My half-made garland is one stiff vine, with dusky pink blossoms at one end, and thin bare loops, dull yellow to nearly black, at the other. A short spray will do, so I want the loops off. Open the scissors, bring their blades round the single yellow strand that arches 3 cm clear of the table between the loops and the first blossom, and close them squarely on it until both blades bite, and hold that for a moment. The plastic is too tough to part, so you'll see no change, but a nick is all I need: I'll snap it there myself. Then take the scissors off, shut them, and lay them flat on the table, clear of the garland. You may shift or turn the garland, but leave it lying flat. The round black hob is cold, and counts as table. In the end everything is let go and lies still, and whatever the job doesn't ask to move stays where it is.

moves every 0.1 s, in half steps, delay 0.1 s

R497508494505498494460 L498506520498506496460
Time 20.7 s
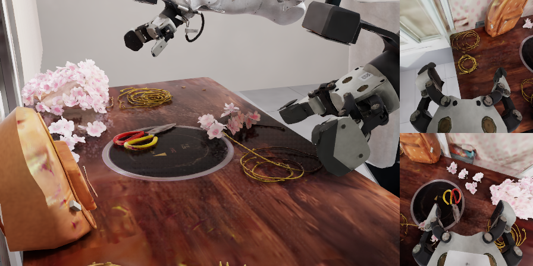C522 R460558526435559452438497579120e568533597 L526550367418556490490502599120e638546414

R495516489511496489460 L498512542499510494460
R491520485514496485460 L496518562497516492460
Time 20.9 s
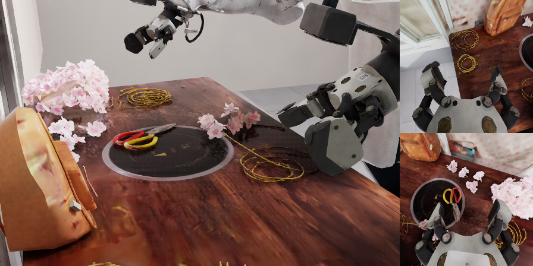C522 R460560526438563453437496578088e565532597 L526551371419558493493503600089e638546414

R488522481516494483460 L497522570497518490460
R486522481518494484460 L497522574497520490460
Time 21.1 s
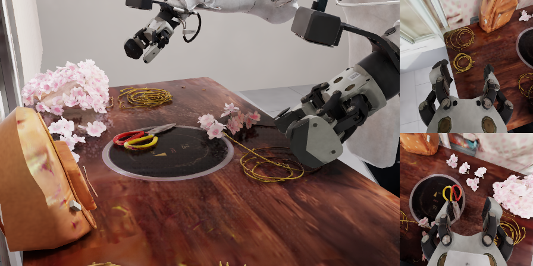C522 R460563524444570456436496576062e560532596 L525554378420561497499504600063e639546415

R489508489509498491468 L497512546499512494473
R491510487509496491484 L497512546499512494489
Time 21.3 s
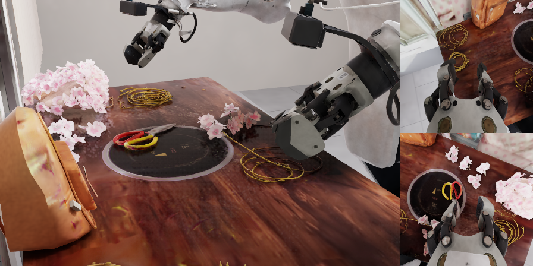C522 R459565522448575459434496575033e554531594 L525556384422563501505504600037e639546415

R491522485515494485494 L498518558497516490500
R488522481518494484500 L497522574497520490500e508494485
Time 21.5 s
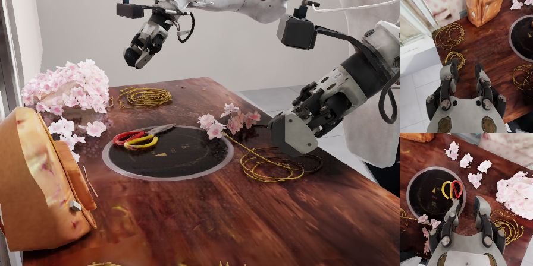C522 R458567521452579462433495574030e551531592 L525557389425565504510505599036e640545415

R489510485509498491500 L498512544497512494500e508492481
R490510483509496491500 L497512546497512494500
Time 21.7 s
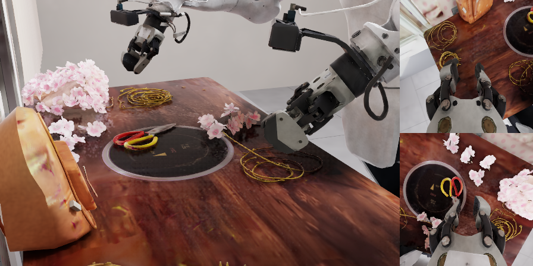C522 R457568520456582464432495573030e547531589 L525559394427567507515506599036e640545413

R491522485514496485500 L496516560497516492500
R488522479516494483500e443484466 L495518574497520490500
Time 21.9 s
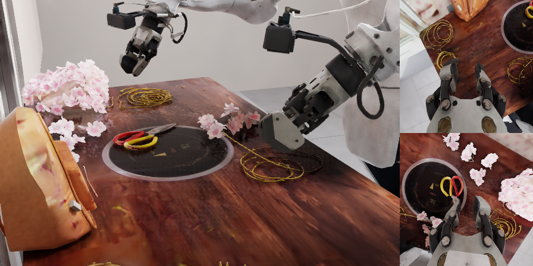C522 R457571519461587468430495572030e543531586 L525561400429570510520506598036e640545413

R489512485509496491500e459478488 L496510544499512494500e498494480
R489510489511496491500 L495508546498512496500e499492474
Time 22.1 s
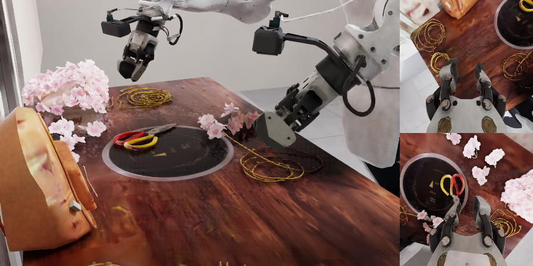C522 R456573516466589471429496570030e538529584 L524563405432572514525506597036e639544411

R489520489515496485500 L496516558497516492500
R488522477516496481500 L495520574497520490500
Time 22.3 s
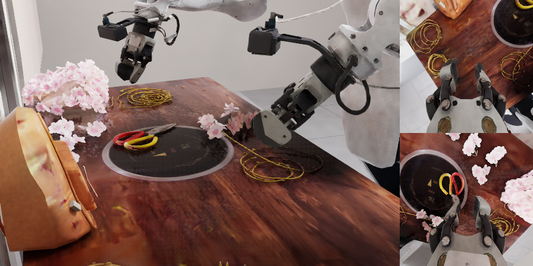C522 R455576516473593477427496569030e533528579 L524565412436575517532506595036e638544410

R492512483509498489500e462476480 L496510544499510494500
R489512485509496491500e462468482 L495512546499510494500e486492475
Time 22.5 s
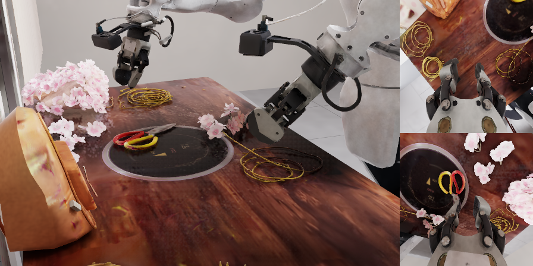C522 R455577513476595478427498568030e531527577 L524566416438576519535506593036e637544409

R489520493517494488500 L496518558497516492500e479490468
R490522481518494482500 L497522572497522490500
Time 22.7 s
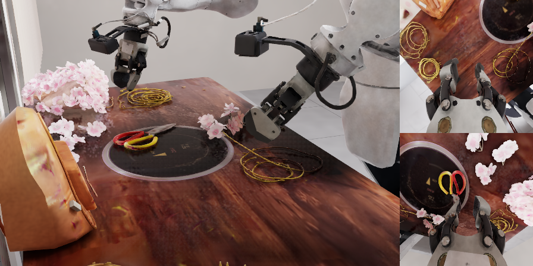C522 R454580513483597485425497566030e526524571 L523568423442579522541505591036e634543406

R492512483509496489500 L498512544499512494500
R489512487509498491500e469470471 L495512546499512494500
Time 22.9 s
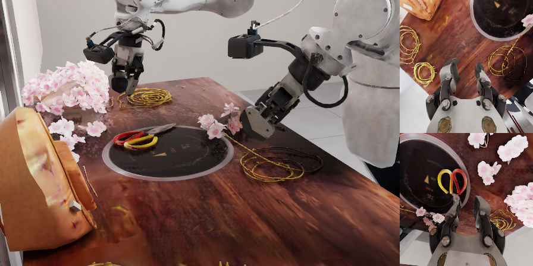C522 R454581511486598487424498565030e524523568 L523569427444580524545505589036e632543406

R491522487514496485500e462462456 L496518558497514490500e464492478
R487524485518494484500 L495520574497518490500e454490473
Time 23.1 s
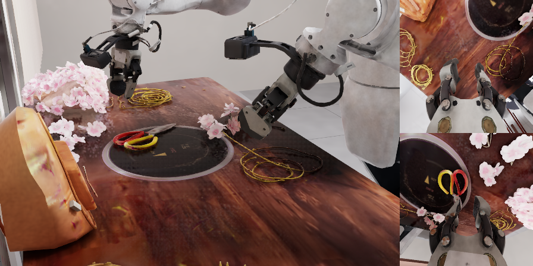C522 R453584510492599492423499564030e520520564 L523571433448582526549503587036e629543405

R491512487511498491500 L496512540497512494500
R495522491504500496500 L498514542499512494500
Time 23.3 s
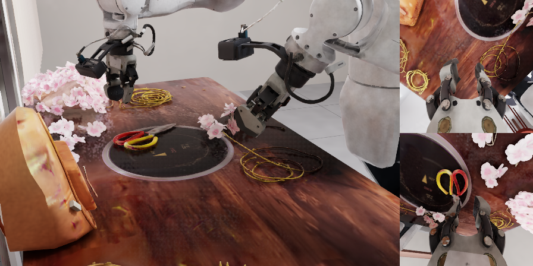C522 R452585509496600496422499563030e518519559 L523572438452583527553503585036e626543403

R494542495504498496500e488486477 L496518558497516492500
R499556494505498494500e489486467 L495522574497520490500e445492491
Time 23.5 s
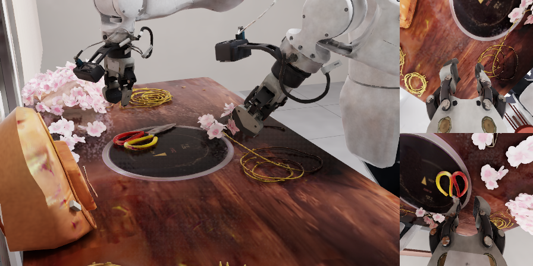C522 R452590508497600496422500563030e517518556 L523574443456585529558502582036e622543404

R496530500 L496512544499512494500e459482472
R498522500 L496512538497512494500
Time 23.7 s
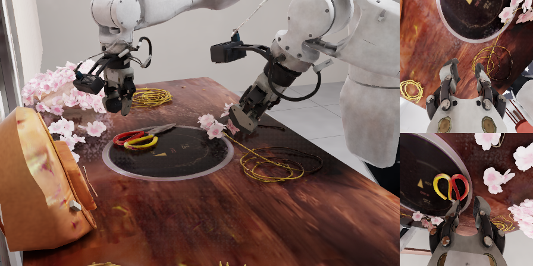C522 R452594508499600498422500562030e516517554 L522576449460586531562501579036e618542403

R498524498 L497518556497516492500
R500530500 L495520576497520490500
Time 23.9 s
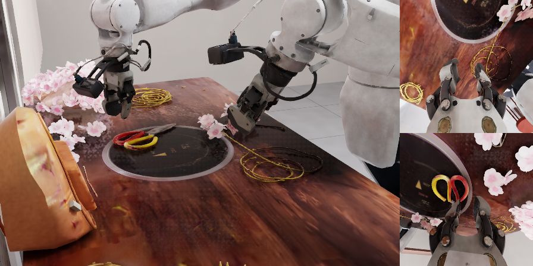C522 R451596508498600498422500562030e516517552 L522578454464588532566500575036e614541403

R502520500 L496512544499512494500e455484488
R502510500 L496512542499512494500e452478481
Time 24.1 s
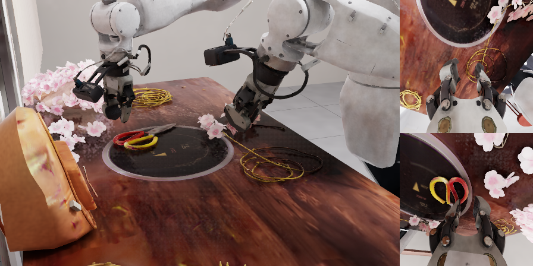C522 R451598508498600498422500562030e516517551 L522579461468588534569497572036e610541404

Re493486505 L495520548493516491500
Re491484507 L495522572495518489500
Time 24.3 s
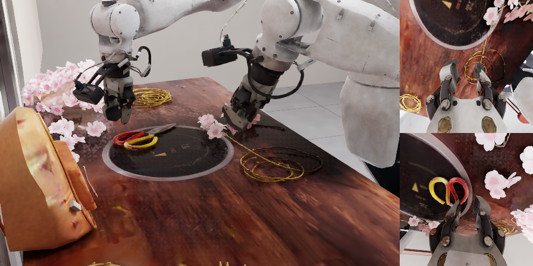C522 R452599507499600497422501562030e516517551 L522581465473590533573497568036e605539404

R495496508 L495512546499512494500e453482503
R498498504 L498512538499510494500e454476494
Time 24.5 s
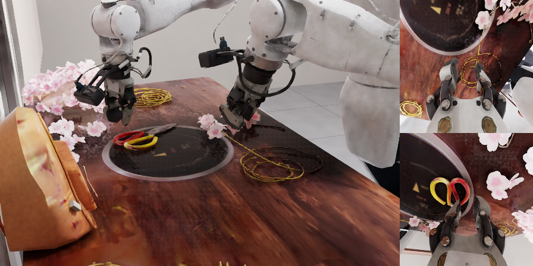C522 R451598508498600499422500562030e515516551 L522582472477591535576494565036e600538406

L494514538495512493500
L495514550497514492500
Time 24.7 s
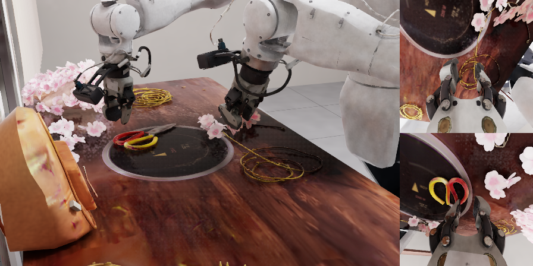C522 R451598508498600498422500562030e515516552 L521584476482592534579493561036e594536407

L496512540499510494500
L497510530498508496500e462476498
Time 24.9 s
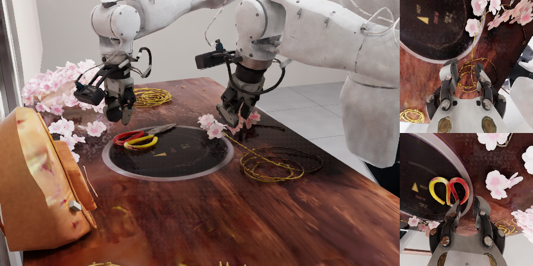C522 R452599508499600498422500562030e515516552 L521585479484593534581492559036e592536409

Re493486505 L500506516e468470483
Re493484505 L495504506496504500500
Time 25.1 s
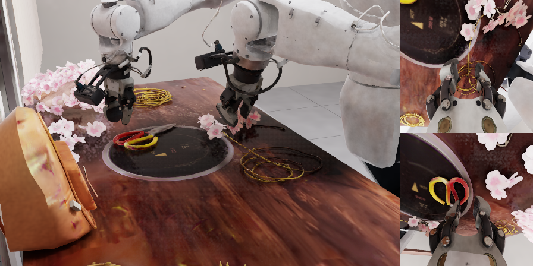C522 R452599507499600498422500562030e515514552 L521586482486593534582491557036e588533408

R495498506 L497506510498504498500
L498504518
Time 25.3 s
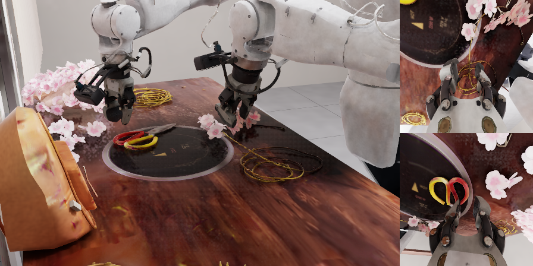C522 R451598508498600499422499562030e515514552 L521586483487593534582491556036e587533408

L499504514500504498500e473476493
L499504514498504498500e469470491
